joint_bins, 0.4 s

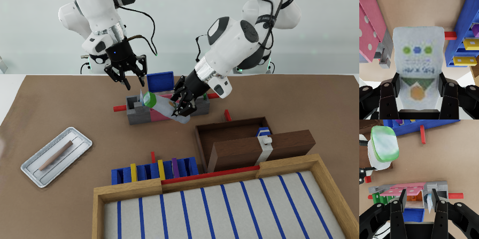R joints 27 -19 -2 -132 11 129 18, 454 -156 257, 16 26 -95, 5 -96 -26, 48. L joints -19 7 -20 -114 -39 141 -107, 522 -32 212, 9 -60 -80, 99 16 -1, 54. Camera 1060 -13 860, -60 1 -80, 1 100 0

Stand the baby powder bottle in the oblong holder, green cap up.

144 127 97 123 217 157 56 141 126 128 131 128 128 128 128 41
